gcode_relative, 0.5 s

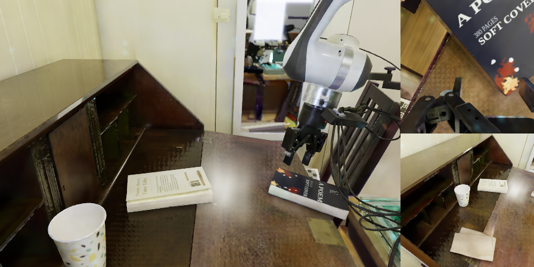R 228 -333 21, 24 13 -96, 81 51 27, 71. Camera 443 396 428, 7 -91 -41, -100 -8 0

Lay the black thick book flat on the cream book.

G91 G1 X-52.3 Y9.6 Z-10.2 A4.5 B-9.3 C16.2 S70.4
